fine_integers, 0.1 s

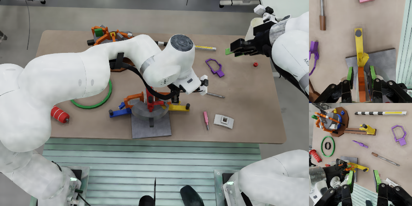R 400 -279 327, 30 51 -80, 20 -86 -47, 39. L 318 -82 127, -1 -1 -100, -100 3 1, 38. Camera -150 0 1036, 44 0 -90, 2 -100 1
40045,-27856,32653,-25705,-1589,-4756,3935,31753,-8221,12669,21774,-22445,13,3780

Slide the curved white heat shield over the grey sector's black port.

39675,-28148,33424,-26191,-3348,-4320,3958,31768,-8170,13449,21782,-22444,10,3778
